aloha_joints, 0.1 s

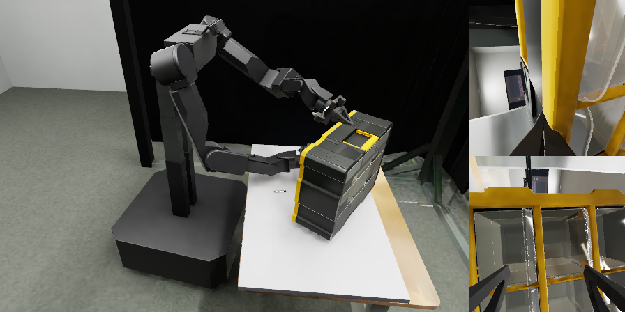R joints -22 3 39 -52 81 -32 32, 667 -59 114, 98 3 22, -22 1 98, 84. L joints 56 -4 -53 77 -31 -36 -35, 733 -85 309, 86 -38 -34, -31 14 -94, 0. Torso joints 116. Base. Camera 612 -1217 888, -22 80 -56, 96 27 0
[0.981, -0.071, -0.925, 1.338, -0.546, -0.628, -0.610, 0.00, -0.376, 0.051, 0.684, -0.914, 1.419, -0.553, 0.563, 0.84, 0.116, 0.000, 0.000, 0.000]

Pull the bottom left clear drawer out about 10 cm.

[0.955, -0.075, -0.942, 1.325, -0.538, -0.647, -0.608, 0.00, -0.392, 0.045, 0.684, -0.884, 1.414, -0.580, 0.555, 0.86, 0.116, 0.000, 0.000, 0.000]
